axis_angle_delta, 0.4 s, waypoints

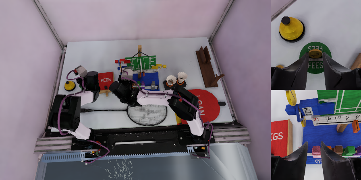R 340 86 133, 96 -1 -28, -3 -100 -7, 23. L 365 361 78, 68 62 -39, 67 -75 -3, 25. Camera -184 38 978, 47 -1 -88, -4 -100 -2

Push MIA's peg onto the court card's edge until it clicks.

right position: -0.1 -0.1 -0.6; rotation: -0.90 0.37 0.21 1.2; gripper: 2.2
left position: -0.1 0.1 -1.0; rotation: 0.13 0.99 0.00 1.5; gripper: 1.3
